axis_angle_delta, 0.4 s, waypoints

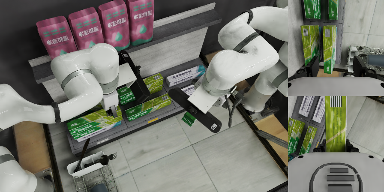R -38 -150 380, 21 -19 -96, -90 -43 -11, 39. L 89 169 356, 13 6 -99, -99 -7 -14, 67. Camera -322 210 1070, 47 -21 -86, -40 -92 1

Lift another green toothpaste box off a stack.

right position: 0.3 -0.1 0.6; rotation: -0.60 0.74 -0.31 6.8; gripper: 2.6
left position: 6.5 -7.9 -11.4; rotation: 0.29 -0.75 -0.59 2.5; gripper: 6.7
